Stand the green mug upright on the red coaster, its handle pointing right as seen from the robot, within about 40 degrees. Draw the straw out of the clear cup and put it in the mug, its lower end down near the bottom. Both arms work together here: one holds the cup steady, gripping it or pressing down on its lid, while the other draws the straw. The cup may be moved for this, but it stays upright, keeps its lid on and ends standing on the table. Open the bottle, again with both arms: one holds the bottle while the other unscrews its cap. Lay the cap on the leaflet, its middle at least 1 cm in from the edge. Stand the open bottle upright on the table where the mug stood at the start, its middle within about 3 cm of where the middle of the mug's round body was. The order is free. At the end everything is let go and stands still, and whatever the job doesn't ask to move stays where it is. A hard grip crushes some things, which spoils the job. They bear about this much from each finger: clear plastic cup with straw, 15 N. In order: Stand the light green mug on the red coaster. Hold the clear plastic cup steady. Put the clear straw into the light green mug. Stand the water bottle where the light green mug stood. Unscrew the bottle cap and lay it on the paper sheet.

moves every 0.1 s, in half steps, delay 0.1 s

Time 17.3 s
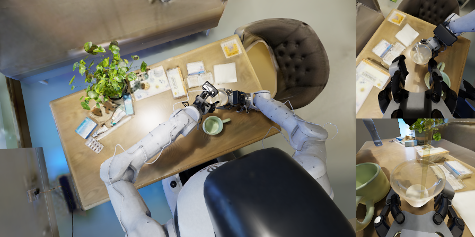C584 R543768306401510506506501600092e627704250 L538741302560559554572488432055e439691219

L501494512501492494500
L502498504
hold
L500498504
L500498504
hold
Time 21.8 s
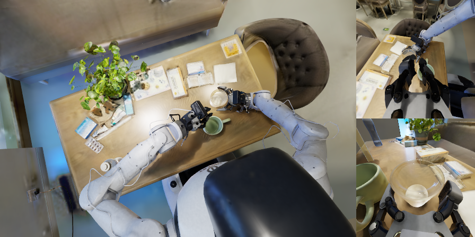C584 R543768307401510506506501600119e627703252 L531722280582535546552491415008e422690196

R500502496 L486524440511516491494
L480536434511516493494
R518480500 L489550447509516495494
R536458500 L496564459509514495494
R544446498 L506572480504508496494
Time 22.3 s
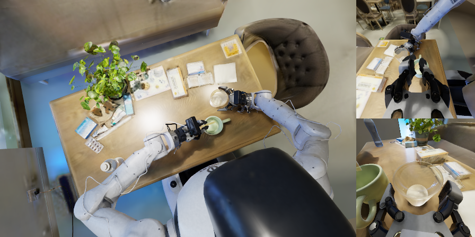C584 R545765306401510506506501600119e630701251 L528729267590524537539499408008e419690188

R541442494 L515574495
R527458495 L514552501e526530503
R527460495 L514552501e528530501
R527456495 L516552506
R528458497 L514550503
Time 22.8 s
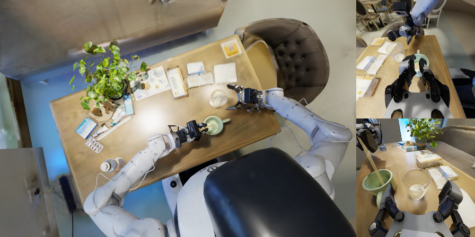C584 R554752306401510506506501600119e640691249 L530743266591523535536500407008e424696188

R523468494 L510530499
R519474496 L504510498
R514478497
R510482497e509474507
R508486497e507478509
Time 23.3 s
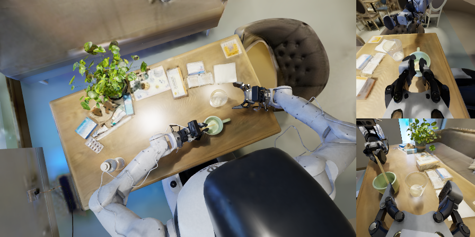C584 R558745306401510506506501600119e646684249 L532748266591523535536499407008e427698189

R506488499
R506488501
R506488501
R506488499
R506490499
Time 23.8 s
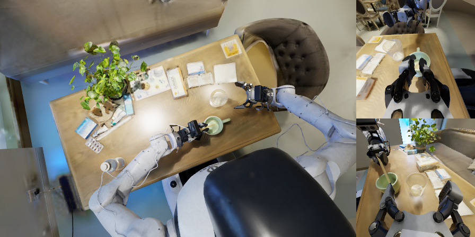C584 R560741305401510506506501600119e648680249 L532748266591523535536499407008e427698190

R504496500
hold
hold
hold
L500502500500500500539
L500500500500500500539
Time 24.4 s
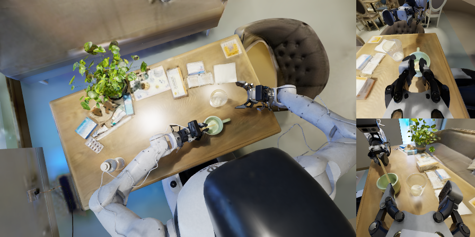C584 R561740305401510506506501600119e648679249 L532748266591523535536499407012e427698190

L500500500500500500530
L500500500500500500510
hold
hold
hold
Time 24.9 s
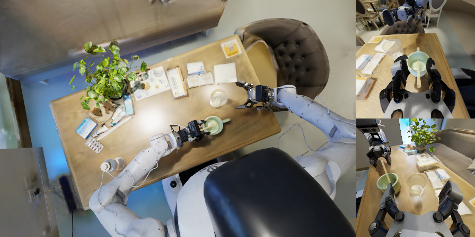C584 R561740305401510506506501600119e648679249 L532748266591523535536499407046e426698189

hold
L483476492
L463450486
L445444483504492500500
L439450482506484501500
L437474470502478498512
L435488465502476498512
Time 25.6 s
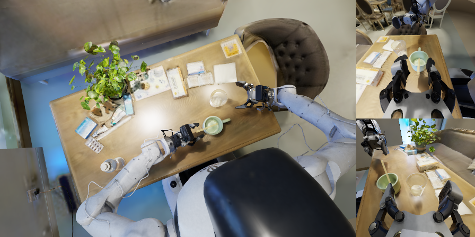C584 R561740305401510506506501600119e648679249 L523739262589523540541500409046e419691181

L443498466502480500507
L445504466502482498509
L439510466502480498509
L435516461502480500505
L462510474500488500500e496482463
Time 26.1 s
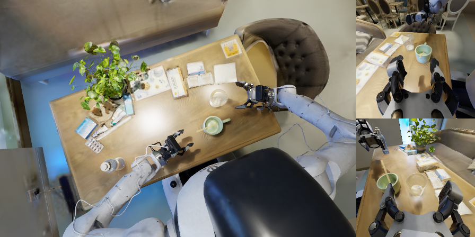C584 R561740305401510506506501600119e648679249 L505739254578520559560502420065e413682166

L465514472500488500508e499484466
L449512469502484498508
L438522460500482500505
L458516474500488500500
L461518472500488500509
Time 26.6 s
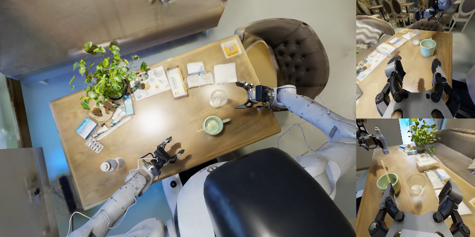C584 R561740305401510506506501600119e648679249 L494742246570518569570502428073e412676157

L449518467502482500509
L438528456498480500505
L463518468498490500500
L461518470500488502508
L449516465502482500508
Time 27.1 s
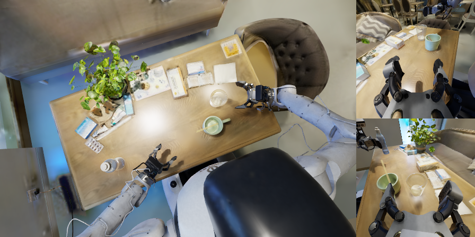C584 R561740305401510506506501600119e648679249 L483745239561516578578503438083e411671153

L440526452500480500505
L463518468500488500500
L463518468498488500509
L449514463502482498509
L440522452500480500505
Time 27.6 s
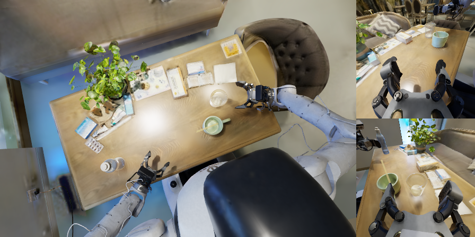C584 R561740305401510506506501600119e648679249 L471748231549513586587503450094e412670150

L463518468498488502500
L463516468500488500508
L449514463502482498508
L442522452500478500505
L467514471500486500500
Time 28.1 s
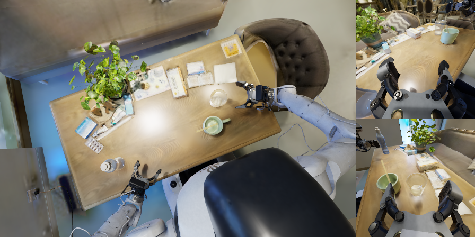C584 R561740305401510506506501600119e648679249 L459752222535512593594502465104e413669147

L467514471500488500500
L449512467502482498500
L438520458500480500500e514510477
L462512474500488500500e512506479
L458512478502486500500
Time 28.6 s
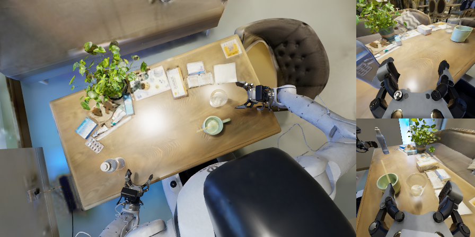C584 R561740305401510506506501600119e648679249 L448755214522511597597501477105e415671145

L444512476504482498500
L435518467502480500500
L458510480500488500500
L457510486500488500500
L439512488502484500500
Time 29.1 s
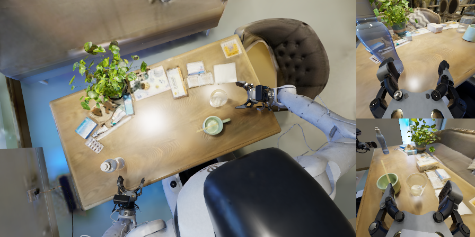C584 R561740305401510506506501600119e648679249 L436758208509509599600501491105e417673142

L435514484502484500500e520514480
L455508489502488500500e518510478
L461508492502490500500
L462508496500492500500
L462506498500492500500
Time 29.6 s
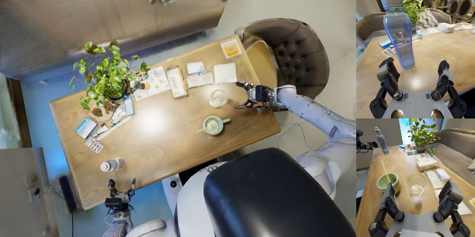C584 R561740305401510506506501600119e648679249 L423761205497508600600499503105e420676138

L468504501502492500500
L474502503502494502500e513508487
L480500504e514506483
L480500498502496500500
L484502498
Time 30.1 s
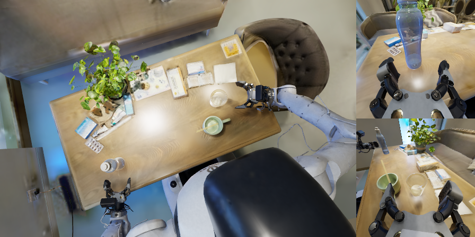C584 R561740305401510506506501600119e648679249 L417762204493508599600499508105e422677137

L486502501500496500500
L484500502
L486500503502496500500
L490500503e511506489
L494498503e511504489
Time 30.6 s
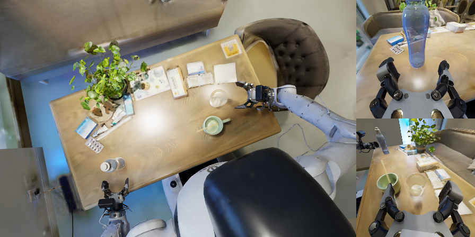C584 R561740305401510506506501600119e648679249 L414763204490508599599499510105e423678136

L494498499
hold
hold
hold
L499506528
L499514554
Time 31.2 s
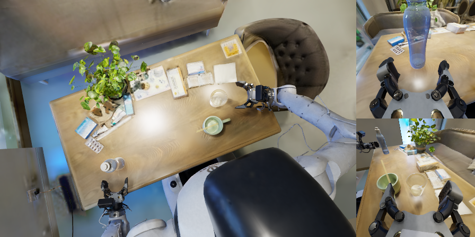C584 R561740305401510506506501600119e648679249 L414763205489508599599499511105e424679135

L495504572
L493498572
L495496546e506510501
L496496538e508510499
L494498536
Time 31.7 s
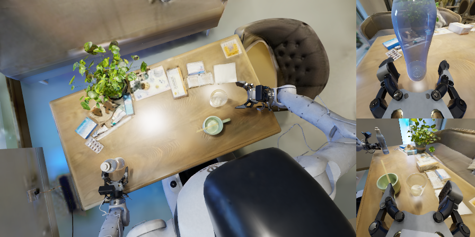C584 R561740305401510506506501600119e648679249 L413765218490508599599499510105e425682138

L496494540
L497494534
L498496518502500500460
L499496508502500500460
L500498504500500500460
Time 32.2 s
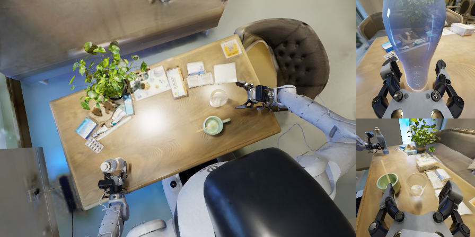C584 R561740305401510506506501600119e648679249 L412765224489507599599499511082e425683139

L500498504500500500460
L500498502500500500460
L498498502500500502460
L498498502500500502460
L500476502
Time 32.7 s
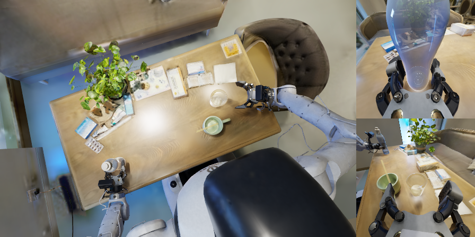C584 R561740305401510506506501600119e648679249 L412765225489508599599499511068e425683139

L500454502
L502466498
L502490498
L502500498
hold
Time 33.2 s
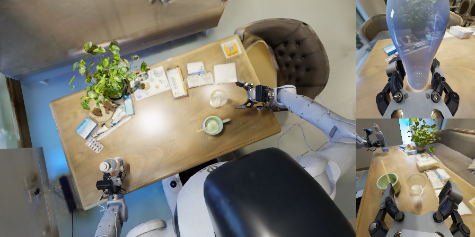C584 R561740305401510506506501600119e648679249 L412759225489507599599500511068e422678138

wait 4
R475492487499502494492 L522500518502504500490
R450484477497504490492 L547500537500508500490
R437476468495504489495 L562498548502508498490
R458482476497502492500 L543498532502506498490
R458482474499502492492 L543500532500506498490
R446482475497506490492 L552502541500508498490
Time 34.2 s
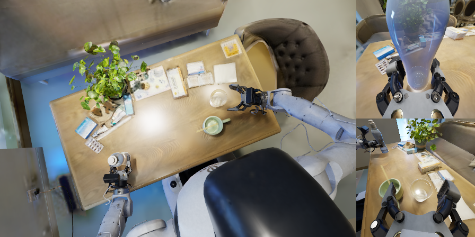C584 R550737301402519510511502599111e651673249 L422759232495508600600500505068e423680139

R435476465495504489494 L563498550502510498490
R456482476497502492500 L543498534502506498490
R456480478499502492491 L541498534502506498490
R446478479499506490492 L552502539500508500490
R435470469497506490495 L564498549502508498490
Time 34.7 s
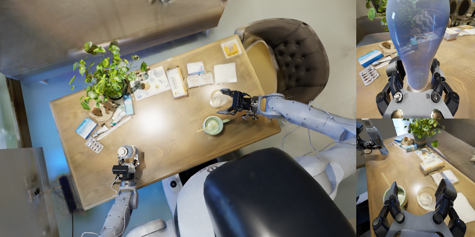C584 R538734296406530515517503599099e652670249 L433760242501508600600500499068e424684141

R454478477497502494500 L545498535502506498490
R454476477498502496491 L543500534502506498490
R446478479499506490491 L552502541500508500490
R433470467497504490495 L562500548500508498490
R452476477499502494500 L543496534502506498490e518524506
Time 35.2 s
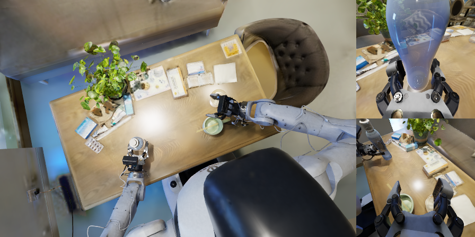C584 R525730290410540519523504597088e650674250 L446761252507508599600500493068e427690144

R452474479498502496492e480546500 L545496535502506498490e519524508
R444478478497506490492e468562503 L550500541500506500490
R433470469497506490494 L562496548502510498490
R452474477 L543496534502506498490
R452474477498502496495 L543498534502506500490
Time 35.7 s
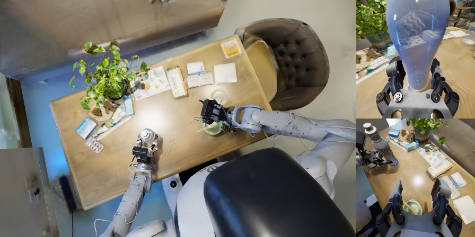C584 R512725285415548522528504596080e642687252 L458760261514507599599499487068e430696148

R446480477497506490495 L554502542500508500490
R431468467497504492500 L562498548500510498490
R450474477499502494500 L541498532502506498490
R450474479501502494500 L543498532502506500490
R444476476499506490500 L554504540500508500490
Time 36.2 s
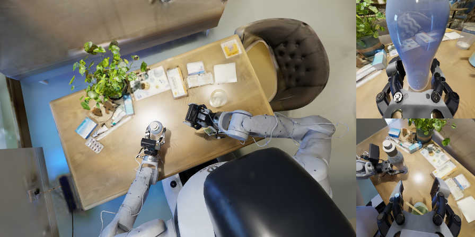C584 R501721279422557525533504594075e627699257 L469761270519507598598499481068e434701153

R437472470497504492500 L560498546502510498490
R452478479499502494500e424526517 L543500534500506500490
R461482484501502494500e434518514 L521500516
R465484485499504494500 L510498505
R465484485 L506498503
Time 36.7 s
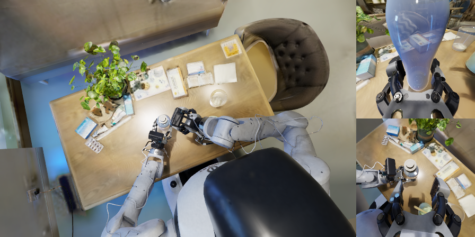C584 R490718275428563527537502593075e609706262 L478761277523508597597499477068e437705159

R471486489500502496500 L506498503
R479490492 L506498503
R481490492500500498500e473482525 L506498501
R486494495e481478528 L504498500
R488492497502500498500
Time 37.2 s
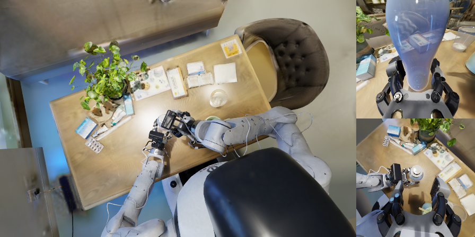C584 R484715272431566528539502592075e598705267 L478761277523508597597500477068e437706159

R488494495500502498500
R486494495
R488494497500500498500
R494496497e488484517
R496496500e497486514
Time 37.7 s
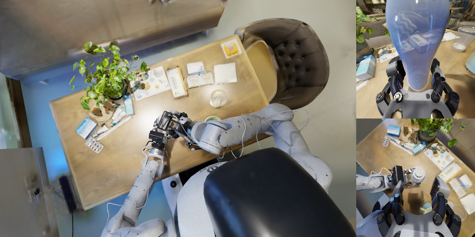C584 R481714270432568528540502592075e594703270 L478761277524508597597500476068e437706159

hold
hold
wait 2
R489516505
R479534512
R477546512
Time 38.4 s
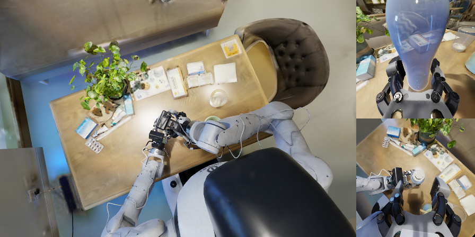C584 R480716272432567529540501592075e593702271 L478761277524508597597499476067e437706159

R477546512
R477546512
R477544512
R487528505
R496512500498500500460
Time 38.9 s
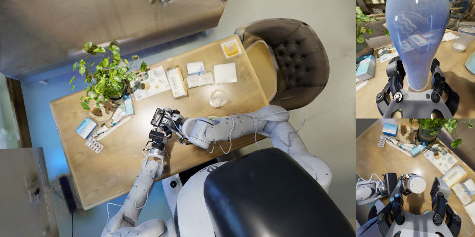C584 R474726276432567529540501592075e591704268 L478761277524508597597499476067e437706159

R498502498500500500460
R500500498500500500460
R500500498500500500460
R500500498500500500460
R500500498500500500460
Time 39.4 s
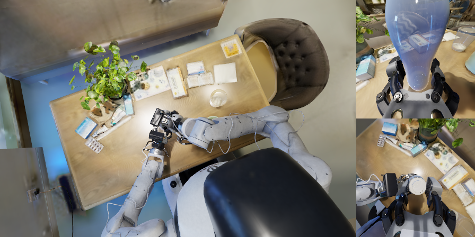C584 R474727275432567529540501592043e591705268 L478761277524508597597499476067e436705159

R500500496500484500490 L502502498500518500490
R498500496500466500490 L504502498500534500490
R498498500500462500490 L498500500502538502490
R500496502500464500490 L496500502502538502490
R502496502500464500490 L494500501500538502490
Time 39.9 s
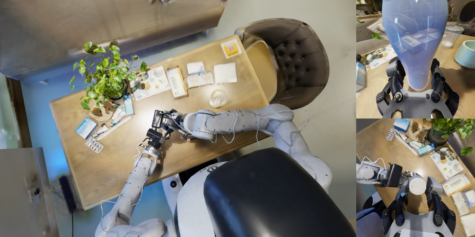C584 R473727273427568512518501598043e595703270 L481761276546507589589498454067e432703164

R502496504500464500490 L492502501500538502490
R501498506500462500490 L490502503502538502490
R501498506500462500490 L489504505502536504490
R501498508502464500490 L489502505500534502490
R501498506502464500490 L491502505500536502490
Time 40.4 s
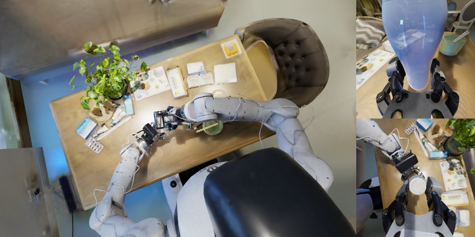C584 R473726272428567485481501598043e596698274 L482761275575506566566499425067e428700176

R502498504500464500490 L491502505500536502490
R499498506500464500490 L489502505500536502490
R499490506500480498490 L489502507500520502490
R499482510e490496503 L489500511
R500476502e496500500 L492502503
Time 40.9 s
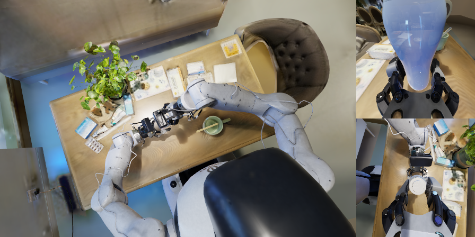C584 R473725272434568467456502590043e592693278 L482761275590507543543499410067e429699191

R500476500 L492502503
R500480500 L494502503
R500482500 L494500503
R500484502 L496498502
R500484502
